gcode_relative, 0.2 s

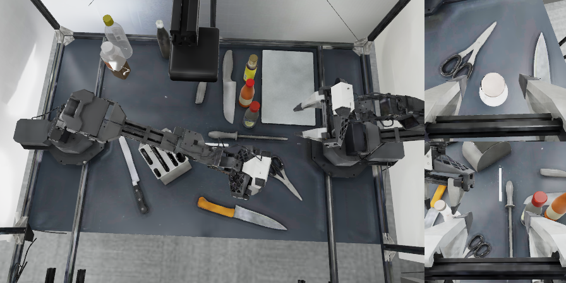R 1 -244 298, -1 81 -58, 100 1 0, 62. L -137 -161 155, -14 -68 -72, -98 21 0, 61. Camera -267 -27 1037, 26 1 -96, 5 -100 0

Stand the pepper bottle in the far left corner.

T2 G91 G1 X0.1 Y0.5 Z0.8 A0.2 B0.2 C-0.3 S21.6
